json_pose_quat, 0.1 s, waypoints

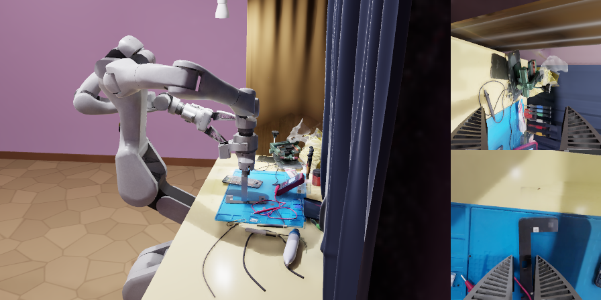R 435 -145 32, 0 1 -100, -2 100 1, 32. L 360 250 148, 92 -3 -38, 38 -1 93, 119. Camera 530 -1766 802, -10 93 -34, 99 10 0
{"right": {"position": [0.435, -0.145, 0.032], "rotation": [0.000, 0.009, -1.000, -0.003], "gripper": 0.032}, "left": {"position": [0.360, 0.250, 0.148], "rotation": [0.402, 0.596, 0.578, 0.386], "gripper": 0.119}}

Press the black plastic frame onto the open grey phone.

{"right": {"position": [0.434, -0.145, 0.026], "rotation": [0.000, 0.022, -1.000, -0.003]}}
